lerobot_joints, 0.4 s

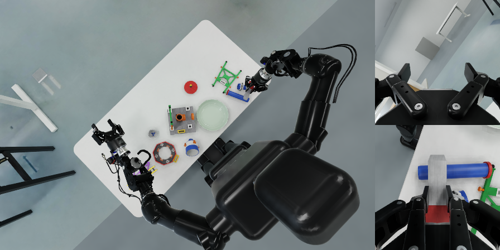R joints 84 -55 -56 72 25 39 -27, 261 -387 79, -4 35 -94, 92 38 10, 27. L joints -46 23 -35 -40 -11 -14 -20, 645 321 264, 99 -11 0, -6 -56 -83, 88. Camera 274 85 1173, 8 -6 -99, -69 -73 -1
{"right_j1.pos": 84.5, "right_j2.pos": -55.4, "right_j3.pos": -55.9, "right_j4.pos": 72.2, "right_j5.pos": 25.3, "right_j6.pos": 38.7, "right_j7.pos": -27.1, "right_grip.pos": 31, "left_j1.pos": -46.1, "left_j2.pos": 23.1, "left_j3.pos": -35.4, "left_j4.pos": -40.0, "left_j5.pos": -11.4, "left_j6.pos": -14.0, "left_j7.pos": -19.5, "left_grip.pos": 100}

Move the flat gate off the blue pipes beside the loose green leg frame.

{"right_j1.pos": 80.8, "right_j2.pos": -68.3, "right_j3.pos": -56.5, "right_j4.pos": 74.0, "right_j5.pos": 48.8, "right_j6.pos": 32.8, "right_j7.pos": -20.1, "right_grip.pos": 0, "left_j1.pos": -46.1, "left_j2.pos": 23.1, "left_j3.pos": -35.4, "left_j4.pos": -40.0, "left_j5.pos": -11.4, "left_j6.pos": -14.0, "left_j7.pos": -19.5, "left_grip.pos": 100}
